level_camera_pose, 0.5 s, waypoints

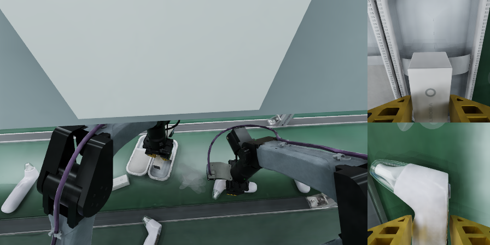R 159 608 226, -17 99 1, 10 1 99, 31. L -89 581 322, -2 100 -4, 97 1 -25, 29. Camera 632, 0 77 64, 100 0 0
R540652307483599501510501599031 L478645330498600496597501475029

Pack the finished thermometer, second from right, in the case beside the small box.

R540652307483599501510501599029 L474649327500600499598500478026
